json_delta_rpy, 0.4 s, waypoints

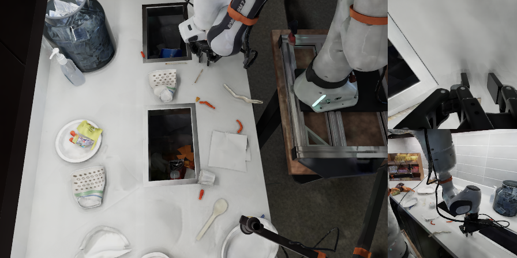R 388 -117 14, 1 0 -100, -90 45 -1, 31. Camera 431 499 904, 0 -36 -93, -100 0 0

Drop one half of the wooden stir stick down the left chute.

{"arm": {"position": {"x": 15.8, "y": 47.7, "z": 15.5}, "rotation": {"roll": 0.0, "pitch": 0.4, "yaw": -0.2}, "grip": 0.34}}
